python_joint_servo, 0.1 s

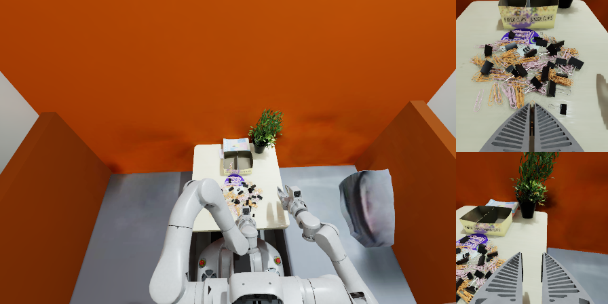R joints -89 -38 9 -144 65 -57 -35, 534 -229 128, 84 11 -53, 14 -99 1, 35. L joints -35 -8 142 -131 -161 -63 56, 430 -17 17, 62 1 -78, 1 -100 0, 4. Camera -81 60 1238, 62 0 -79, -2 -100 -1
right.servo_j([-1.545, -0.665, 0.157, -2.515, 1.142, -0.993, -0.616])
right.gripper.move(0.035)
left.servo_j([-0.610, -0.133, 2.473, -2.291, -2.809, -1.107, 0.972])
left.gripper.move(0.004)

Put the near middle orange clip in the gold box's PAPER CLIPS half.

right.gripper.move(0.036)
left.servo_j([-0.612, -0.131, 2.469, -2.300, -2.808, -1.102, 0.968])
left.gripper.move(0.000)
